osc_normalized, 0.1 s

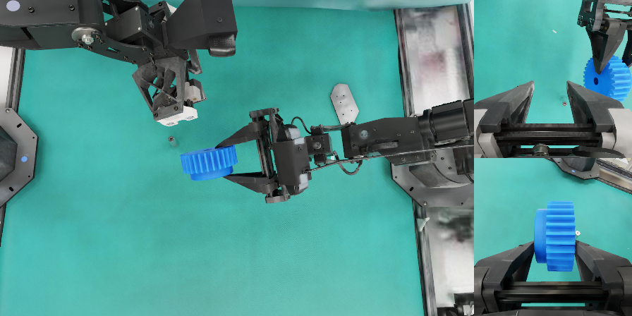R -28 -19 142, -6 91 -42, 94 20 29, 46. L 76 30 226, 7 -43 -90, -99 -17 0, 40. Camera -127 -8 691, 18 -5 -98, 0 -100 5

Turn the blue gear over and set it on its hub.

[-0.069, 0.008, -0.010, 0.007, -0.204, 0.142, 0.99, -0.045, 0.056, -0.114, 0.111, 0.013, -0.024, -0.22]
